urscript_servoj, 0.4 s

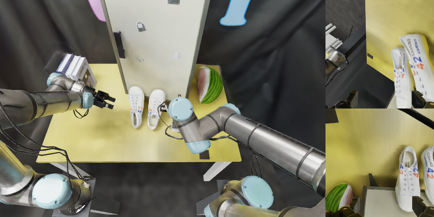R joints 122 -100 131 -148 -107 33, 364 -89 315, 52 -2 -85, 8 100 3, 88. L joints 85 -73 124 -132 -154 63, 436 232 253, -15 -89 -44, 83 12 -54, 87. Camera -97 -23 1053, 54 0 -84, 1 -100 1
servoj([2.1310, -1.7500, 2.2940, -2.5805, -1.8681, 0.5800]) # right
rq_move(0) # right
servoj([1.4817, -1.2814, 2.1690, -2.2988, -2.6868, 1.1069]) # left
rq_move(1) # left

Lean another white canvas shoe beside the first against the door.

servoj([1.4902, -1.3666, 2.1964, -2.2771, -2.6723, 1.0621]) # left
